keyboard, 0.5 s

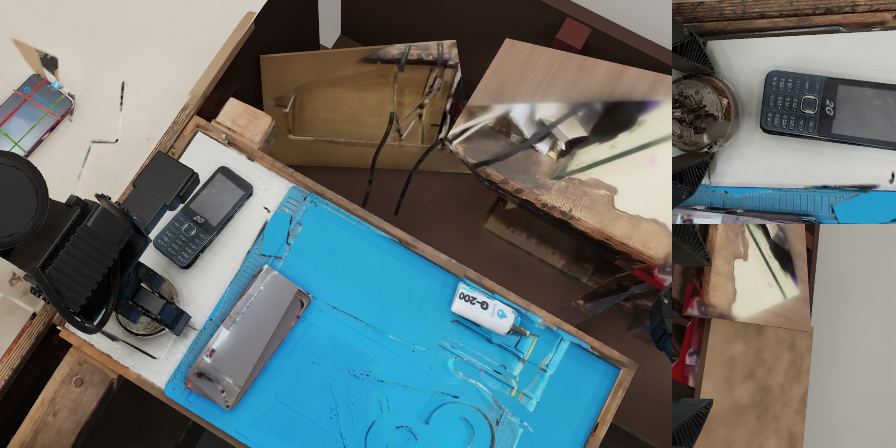R 404 772 146, 29 59 75, 93 0 -36, 108. L -216 872 159, 0 100 0, 86 0 -52, 73. Camera 878, 0 96 28, 100 0 0

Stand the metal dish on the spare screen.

L> d4 r24 s2 x41
